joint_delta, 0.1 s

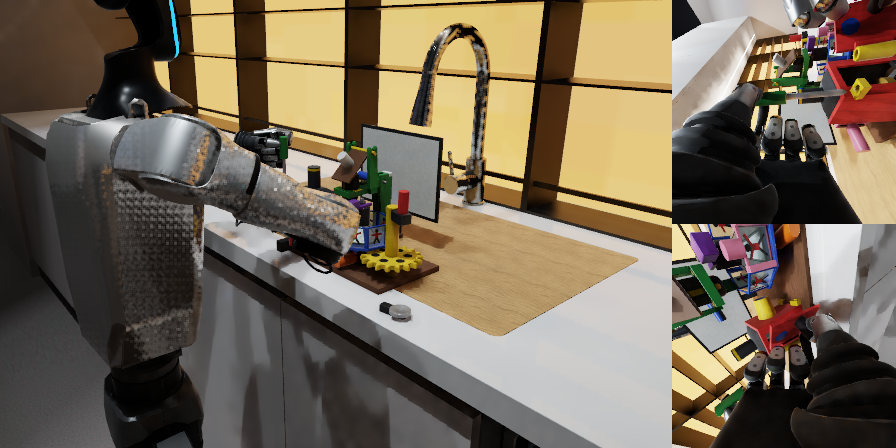R joints -59 -24 76 -27 -83 18 60, 266 66 70, 53 -17 -83, -44 -89 -10, 14, tips -4 -81 140, -3 -111 141, 3 -82 91, 19 -84 92, 32 -91 85. L joints -13 67 -18 -5 -61 -14 -17, 321 132 191, 0 -97 26, 100 0 0, 12, tips -1 89 135, 0 117 137, 6 89 85, 19 95 85, 32 100 78. Camera -221 -670 378, 60 73 -33, 77 -64 0

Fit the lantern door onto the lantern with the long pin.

R490536513536466474508486t500500500 L500500500500500500500488t500500500i500500500m500500500r500500500
